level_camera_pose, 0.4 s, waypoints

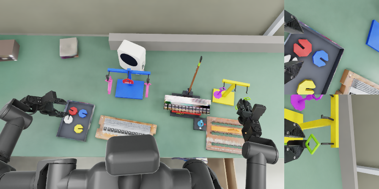R 567 1117 421, 16 49 86, 98 1 -19, 17. L -422 1207 409, 54 83 17, 30 0 -95, 60. Camera 1278, 1 92 38, 100 -1 0
R642779355516549586598501481017 L394802352554583517530500405060

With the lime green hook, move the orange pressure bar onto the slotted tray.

R642780358516548586598500481000 L394802352554583517530500405061
